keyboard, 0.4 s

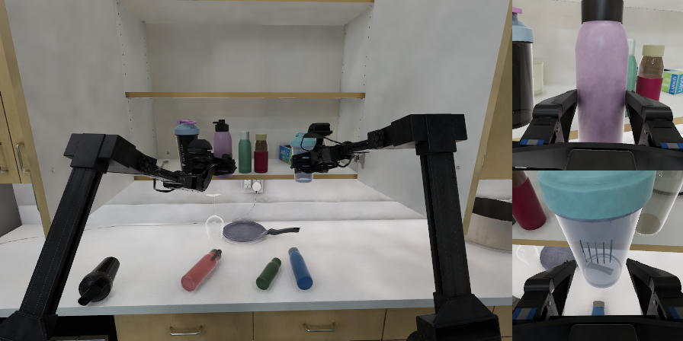R 177 245 940, -13 41 90, 99 1 13, 67. L -120 192 940, 23 -23 95, 97 -1 -24, 57. Camera 627, 0 25 97, 100 0 0

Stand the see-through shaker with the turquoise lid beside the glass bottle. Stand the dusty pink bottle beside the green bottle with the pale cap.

R> a1 w1 q1 l1 x20 L> a1 f1 x12
